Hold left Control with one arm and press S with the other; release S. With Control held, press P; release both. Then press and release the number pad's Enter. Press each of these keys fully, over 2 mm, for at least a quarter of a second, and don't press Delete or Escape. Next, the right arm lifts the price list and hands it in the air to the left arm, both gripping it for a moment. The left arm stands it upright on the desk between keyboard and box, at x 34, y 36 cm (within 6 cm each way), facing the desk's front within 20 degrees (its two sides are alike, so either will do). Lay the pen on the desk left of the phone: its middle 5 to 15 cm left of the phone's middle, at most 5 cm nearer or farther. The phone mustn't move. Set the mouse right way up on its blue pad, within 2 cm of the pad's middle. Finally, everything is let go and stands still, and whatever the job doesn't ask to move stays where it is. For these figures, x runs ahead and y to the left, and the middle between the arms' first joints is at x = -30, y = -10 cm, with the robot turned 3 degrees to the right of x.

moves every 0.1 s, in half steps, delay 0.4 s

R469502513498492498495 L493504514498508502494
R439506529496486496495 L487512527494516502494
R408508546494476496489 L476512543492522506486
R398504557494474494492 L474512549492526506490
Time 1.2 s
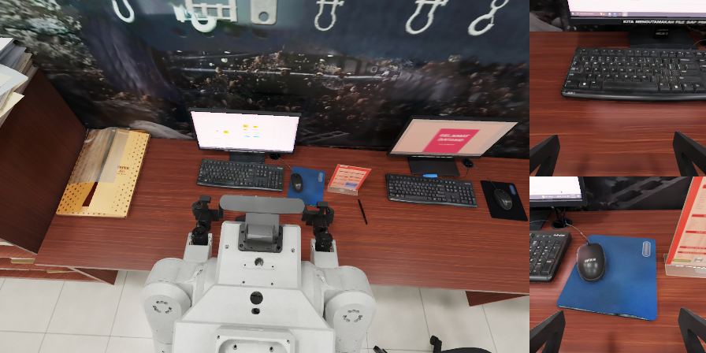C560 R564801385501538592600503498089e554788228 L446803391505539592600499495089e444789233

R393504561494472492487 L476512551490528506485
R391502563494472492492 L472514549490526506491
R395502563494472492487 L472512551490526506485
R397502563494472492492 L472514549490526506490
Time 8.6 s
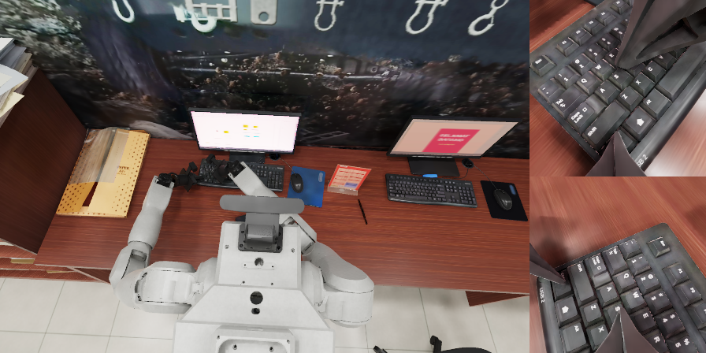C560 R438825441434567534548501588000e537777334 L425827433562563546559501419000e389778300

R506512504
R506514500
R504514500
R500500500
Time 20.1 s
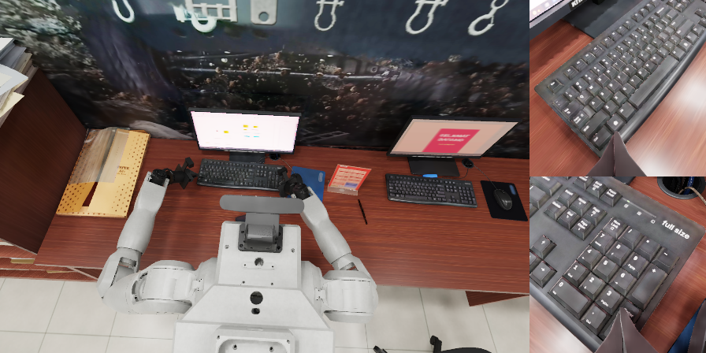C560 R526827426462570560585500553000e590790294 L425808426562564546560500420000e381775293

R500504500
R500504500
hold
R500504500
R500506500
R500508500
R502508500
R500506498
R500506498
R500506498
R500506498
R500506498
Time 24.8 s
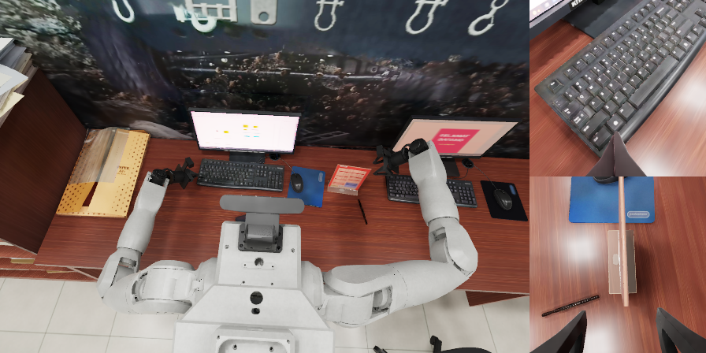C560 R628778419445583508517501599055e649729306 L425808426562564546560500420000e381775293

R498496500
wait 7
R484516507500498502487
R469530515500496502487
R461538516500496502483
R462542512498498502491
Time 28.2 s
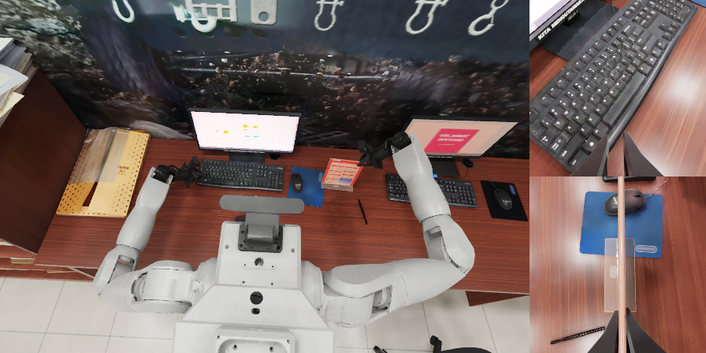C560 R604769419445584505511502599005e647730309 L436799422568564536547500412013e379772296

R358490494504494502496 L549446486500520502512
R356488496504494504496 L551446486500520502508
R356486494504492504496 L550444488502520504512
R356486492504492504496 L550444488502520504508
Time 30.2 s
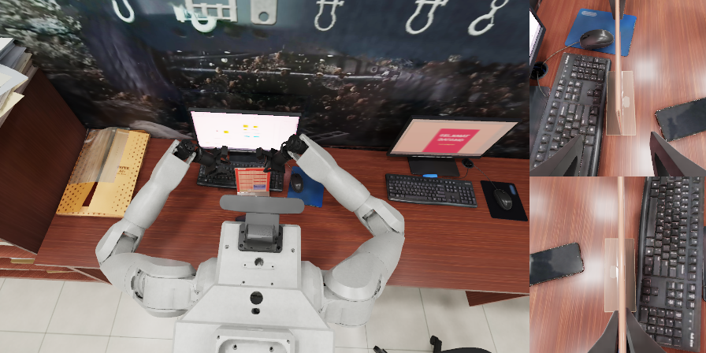C560 R505771410444583496497502600005e612752340 L469767410574568503503501400053e378763318

R500496502
hold
hold
hold
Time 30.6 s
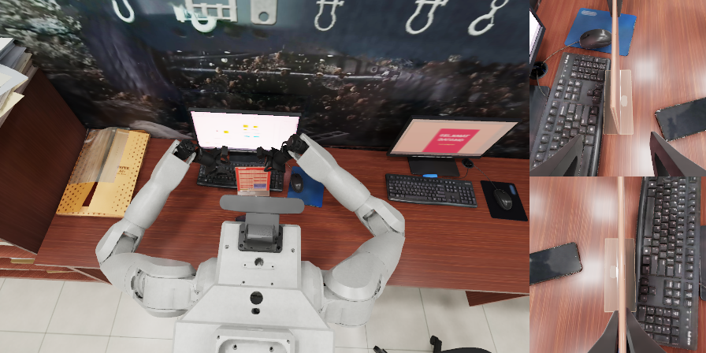C560 R505770411444583497498502600005e612752340 L469767410573568503503501400053e378763318

L516516503498502500492
L532530507498502502492
L542536506498502500486
L538534506500500500491
L528528507500498500490
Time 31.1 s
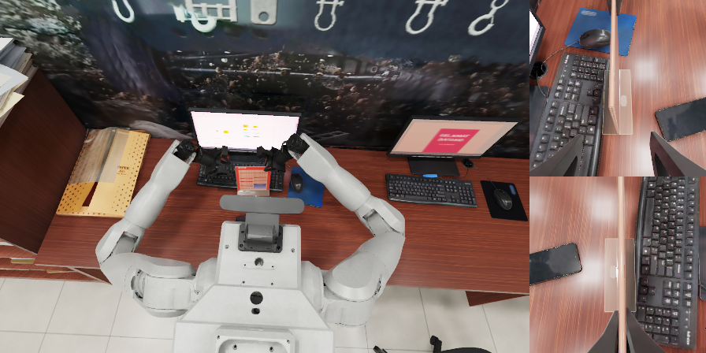C560 R505770411444583497498501600005e612752340 L470767410573568502502501400050e380764319

L524522505500500500495
L518518505500500500493
L514516505
L508508504502498500472
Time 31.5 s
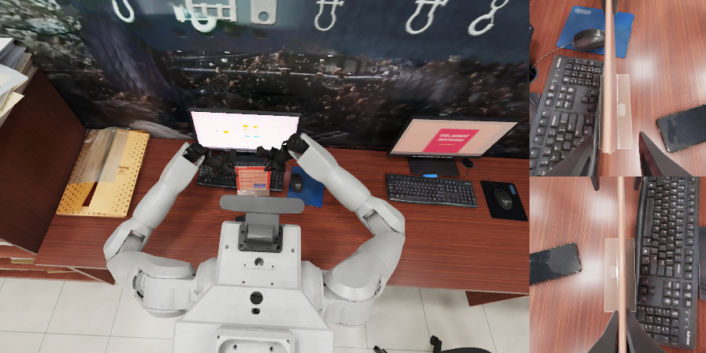C560 R505770411444583497498501600005e612752340 L478774410573569500501500400033e384767321

L502502504502498500474
L498502502500500500488
hold
hold
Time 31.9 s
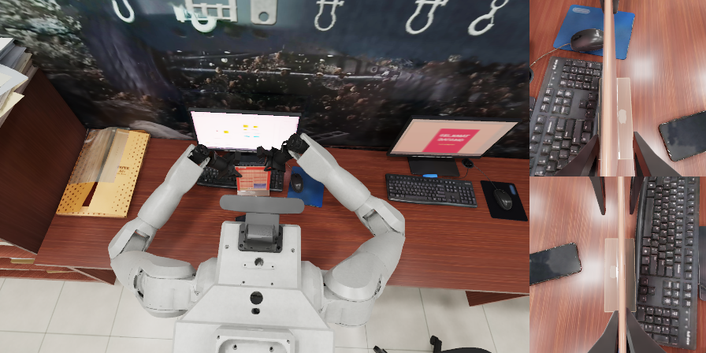C560 R505770411444583497498501600005e612752340 L481777410573569500501500400013e386768321

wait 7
R500500500500498500536
R500500500500498500536
R500500500500500500527
R500502498500500498507 L500496502
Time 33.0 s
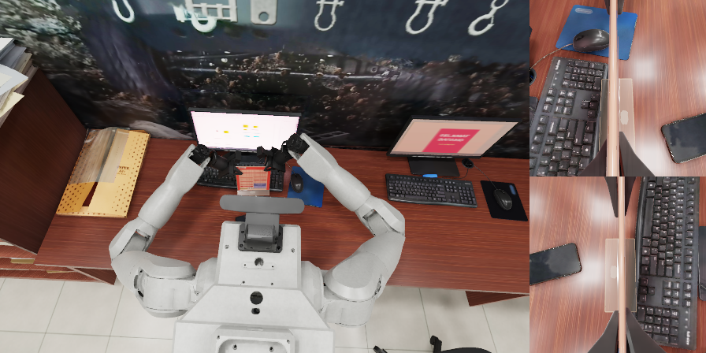C560 R505770411444583498498501600005e612752340 L481777411573569501502500400005e386768321

R500506498 L500494502
L500496502
L500496502
R526484497500508500500 L500496502
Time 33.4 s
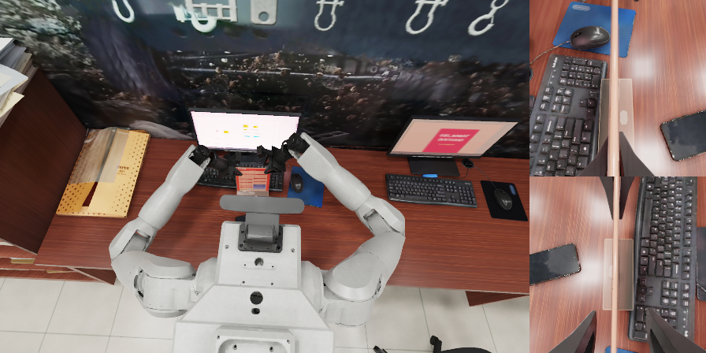C560 R505769411444583498498501600039e612751341 L480779411572569500501499400005e386768321

R552466498500518500500
R582466498500526498500
R598486498500532496500
R599516486498530498500 L466498507
R595538478496528498500 L431498513
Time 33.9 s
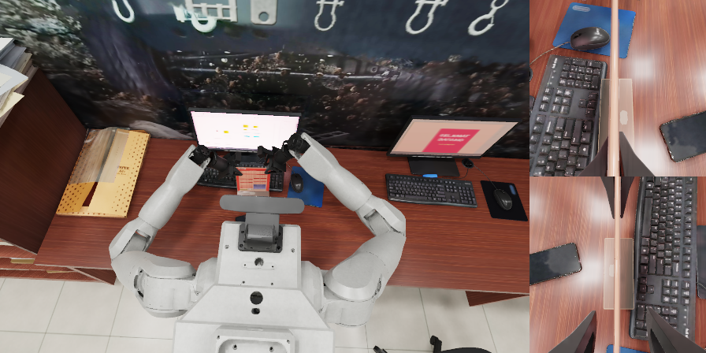C560 R509765411444583500502501600039e615751338 L481778411572569500501499400005e386768321

R593552476496528496500 L387502519
R605544481498530496500e589442424 L363510524
R622528491502534496500e578456412 L359512520
R624538487500534494500e566470407 L363510518498498500496
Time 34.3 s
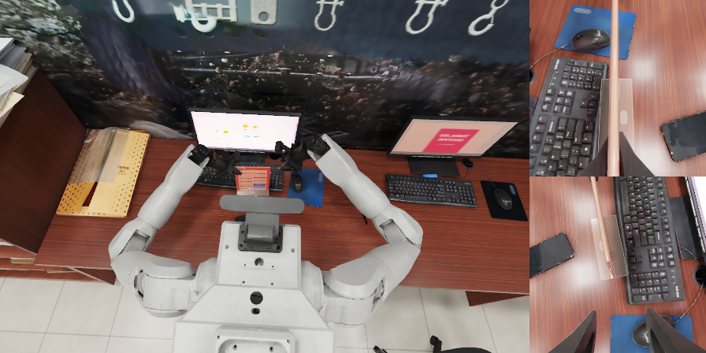C560 R526765410445583511521502598039e627747328 L477776411574568500500500400005e384767320

R609556473496528494500 L363510518
R593552472496526496500 L363510520
R579540476498522498500 L363510520e453448488
R569536479498520498500 L363502522e454444494
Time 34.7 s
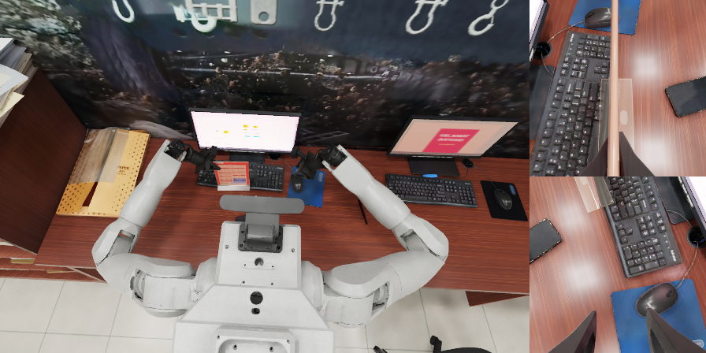C560 R545770408449583522541501591039e640740314 L450776417573568502501501400005e374760316

R553532484498514498500 L355498522
R541524486498510498500e523466473 L355496526
R522512493498506500500e518466489 L361498526502496500496
R514498501 L367498526e481456517
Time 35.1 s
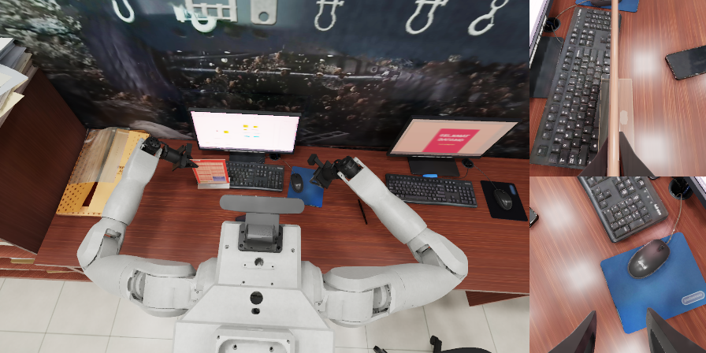C560 R561778404454584528555502584039e647737301 L425777420574567500501499400005e367753314

R509486512 L369502522e483454525
R502496506 L363496522
L385502527
Re508478506 L419522524
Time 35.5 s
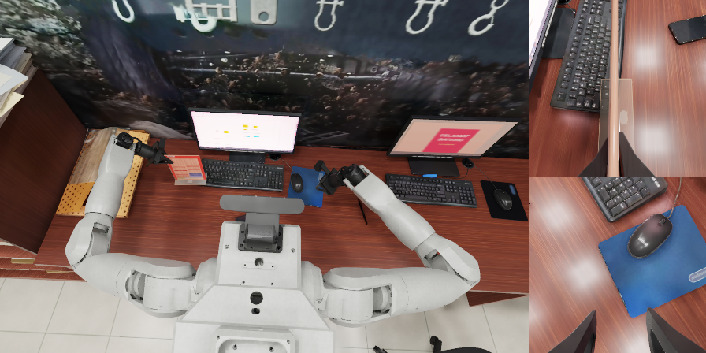C560 R565782401455585527558504581039e650733296 L401777424574568502502500400005e363746316

Re508474506 L457540514e509486532
R504492506 L482546511e507488526
R507486512 L480528509
L479508513
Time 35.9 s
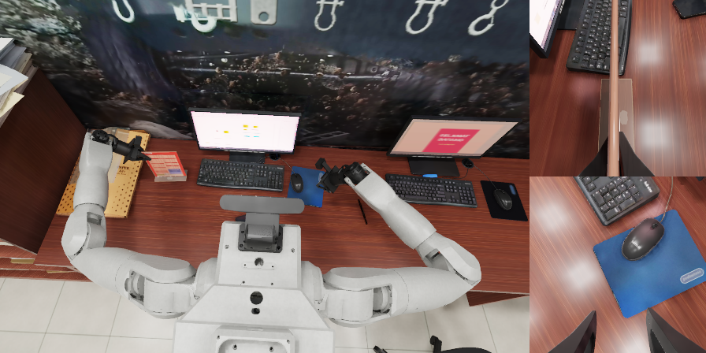C560 R565782402455585528558504581039e651732297 L374778429573569504504501400005e362740322

R498512492 L484504505
R498506496e504484504 L494506498e496492502
Re504484504 L496508496e494492498
R504490506 L496502498
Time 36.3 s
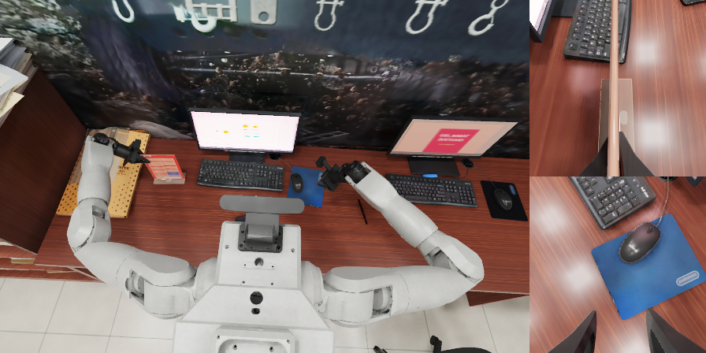C560 R566780403456585530558502581039e651729298 L372785431574568502503501400005e364739326

R502492504 L494496502
R498506496 L494498500
R498508494 L496502498
hold
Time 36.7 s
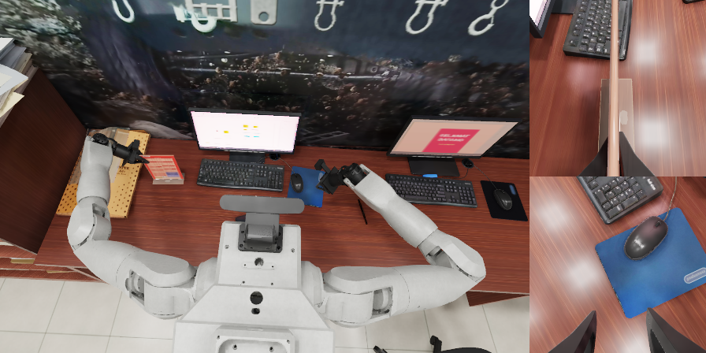C560 R566780403456585529559502581039e652728298 L372786430574568501502500400005e364738327

hold
hold
hold
hold
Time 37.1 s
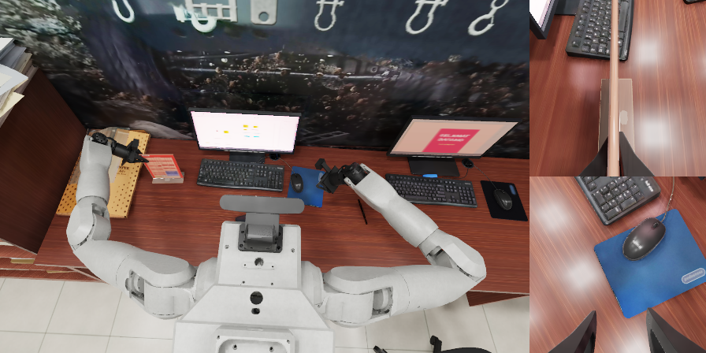C560 R565781402456585529558503581039e652728298 L372786430573568502502500400005e364738327

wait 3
L500506500
L500512500
L500514500
L502516500e496490500
L504518500e494488500
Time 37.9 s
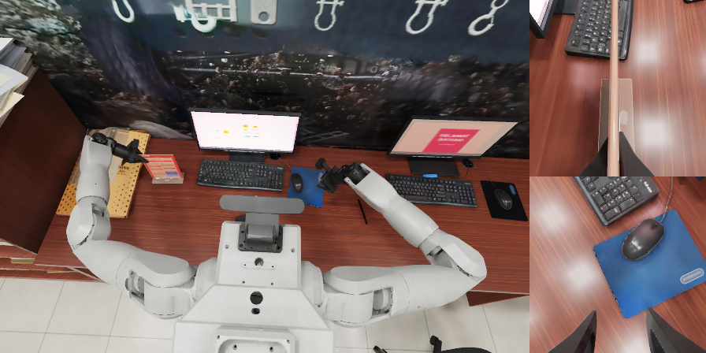C560 R566781402456585529559503581039e652728298 L371786430573568501502500400005e364738327

L500510500
L498502504
L498508504
L502514500
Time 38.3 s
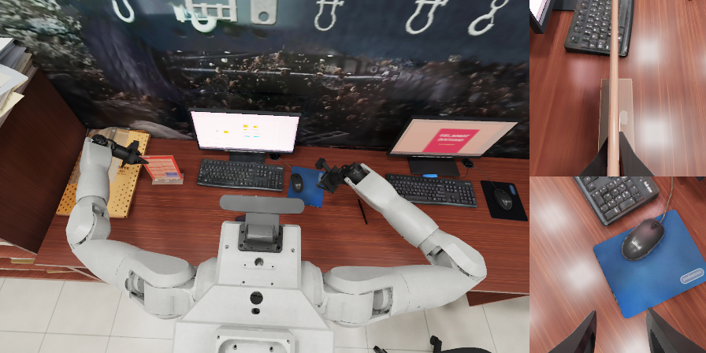C560 R566781402456585529559503581039e652728298 L372790430573568501502499400005e364737327

L504514500e496490502
L504514500e494488502
L500506500
L498498506
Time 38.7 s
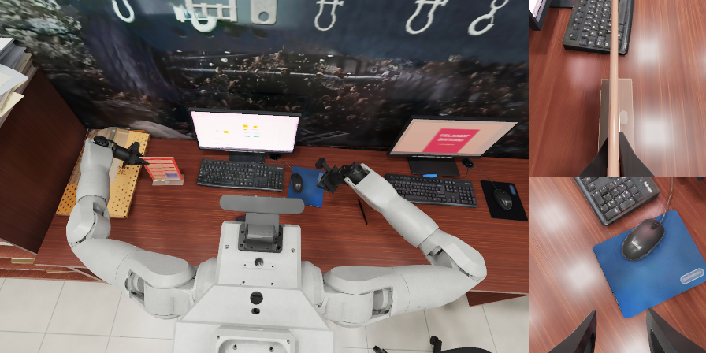C560 R566781402456585529559503581039e652728298 L370791430573568502503500400005e364737328

L500508502
L502514500
L504514500
L504514500e498492504
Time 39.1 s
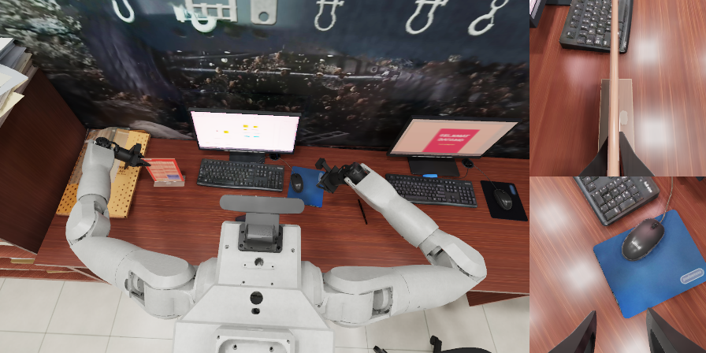C560 R566781402456585529559503581039e652728298 L371793430573568502502500400005e364736328

L504516500e498490504
L500500500500500500496
L500500500
L502504498
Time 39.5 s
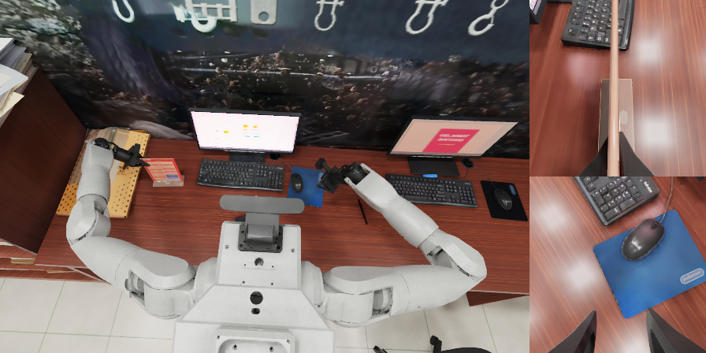C560 R566781402456585529559503581039e652728298 L371794430574568502503500400005e364736328

L502508498
L504506498
R528514497500510500500 L504506496498502500540
R556530492500520498500 L502506496498502500540
